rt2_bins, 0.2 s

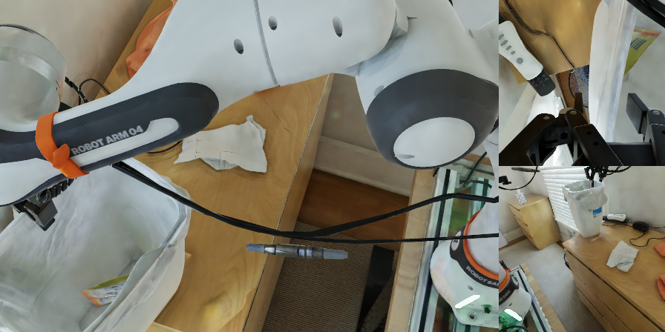R 665 216 281, -8 2 -100, -96 27 8, 48. Camera 275 439 991, 15 -47 -87, -95 -31 0

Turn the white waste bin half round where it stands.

0 128 128 128 128 127 128 237
